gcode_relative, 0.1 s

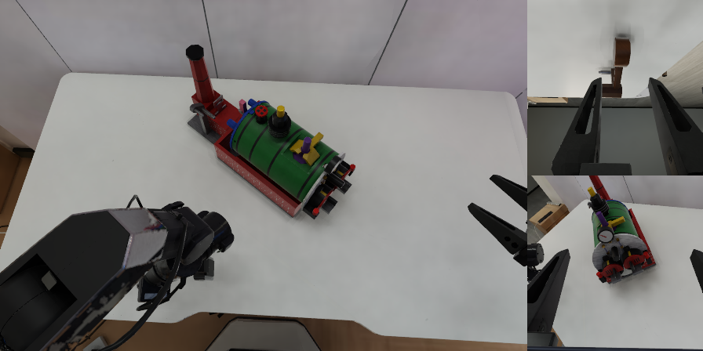R 316 -301 279, 71 70 -11, 61 -68 -41, 97. L 218 243 62, -4 58 -82, -100 -9 -1, 38. Camera 146 11 729, 39 1 -92, 4 -100 0

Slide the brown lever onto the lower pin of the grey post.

T2 G91 G1 X-1.4 Y0.6 Z-3.2 A0.1 B0.4 C-1.3 S39.1
